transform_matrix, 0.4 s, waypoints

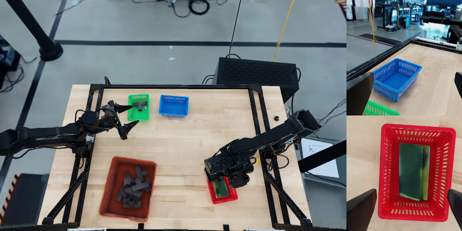R -154 -209 135, -26 -5 -96, -25 97 1, 72. L 110 196 187, 43 -90 -11, -90 -43 7, 80. Camera -297 13 1031, 43 0 -90, 1 -100 0
right matrix: -0.934 -0.246 -0.257 -0.154 -0.241 0.969 -0.052 -0.209 0.262 0.014 -0.965 0.135; gripper: 0.072
left matrix: 0.112 -0.898 0.426 0.110 -0.066 -0.435 -0.898 0.196 0.991 0.073 -0.108 0.187; gripper: 0.080

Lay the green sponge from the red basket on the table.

right matrix: -0.962 -0.241 -0.132 -0.165 -0.239 0.971 -0.027 -0.200 0.134 0.006 -0.991 0.040; gripper: 0.065
